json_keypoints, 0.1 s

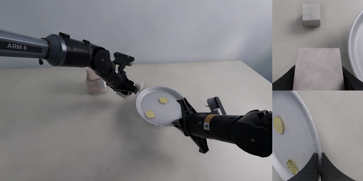R 245 -151 67, 55 34 -76, -66 -38 -65, 3. L 387 32 99, 40 -26 -88, -59 -81 -3, 51. Camera 16 -16 443, 72 1 -69, -1 -100 -2
{"right": {"points": [178.4, -191.8, 158.0, 252.2, -146.8, 74.0, 237.4, -155.3, 59.3]}, "left": {"points": [338.4, 64.3, 204.7, 365.5, 3.8, 98.5, 407.6, 61.1, 100.4]}}

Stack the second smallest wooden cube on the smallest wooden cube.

{"right": {"points": [178.3, -191.6, 157.9, 251.3, -147.1, 73.1, 238.1, -154.7, 60.2]}, "left": {"points": [364.4, 58.0, 204.8, 413.5, 7.3, 106.6, 430.4, 31.5, 107.0]}}
